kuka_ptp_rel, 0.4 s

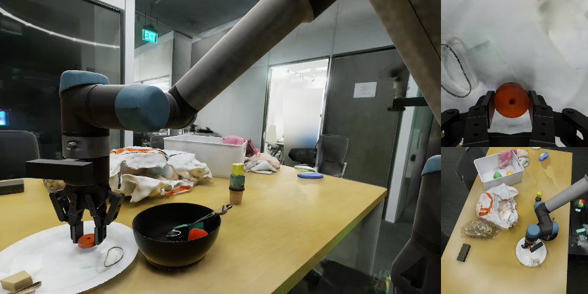R joints -161 -58 99 -130 -90 -108, 543 327 30, -1 0 -100, 80 60 -1, 34. Camera 103 481 271, 62 -77 -13, -77 -63 7

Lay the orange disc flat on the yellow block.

PTP_REL {A1 -0.69, A2 -3.44, A3 -0.54, A4 3.93, A5 0.00, A6 -0.68}
GRIP(0.2)
